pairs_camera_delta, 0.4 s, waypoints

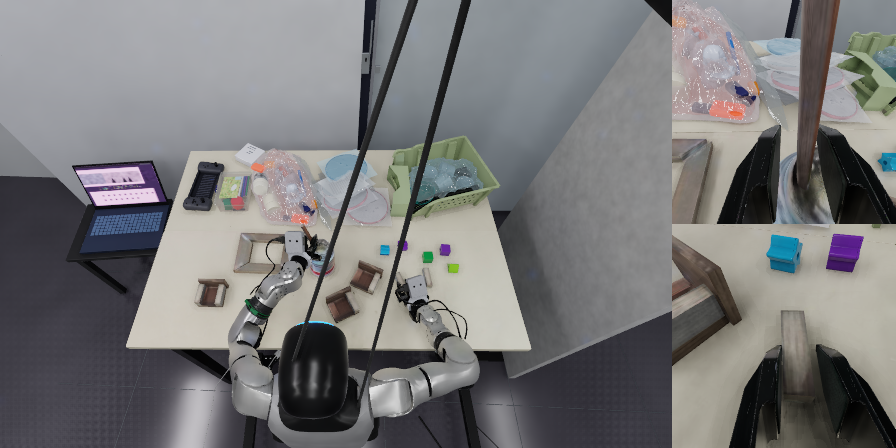R 210 187 1093, -29 -49 82, 95 -26 17, 24. L -73 38 1021, 26 -62 74, 95 1 -32, 22. Camera 1034, -1 -55 -84

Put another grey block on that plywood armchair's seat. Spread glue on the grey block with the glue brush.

R: position x=-3 y=+1 z=+1 rotation rx=-0.3 ry=-0.3 rz=-0.9 grip=-24 | L: position x=+2 y=-1 z=+0 rotation rx=+0.1 ry=+0.4 rz=+0.2 grip=-22
